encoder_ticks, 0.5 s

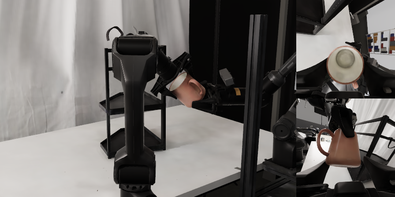R joints 25 63 -10 -43 -61 12, 201 -71 229, 52 85 1, 82 -51 25, 99. L joints -41 79 -68 -45 51 -8, 209 -28 271, 9 -77 -64, -25 -64 73, 83. Camera -683 754 520, 79 -57 -24, -59 -81 0
2335,2769,1937,1561,1359,2183,99,1582,2942,1271,1540,2629,1954,83

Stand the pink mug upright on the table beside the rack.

2023,2621,1973,1324,1306,2371,100,1665,2905,1314,1670,2695,2043,65
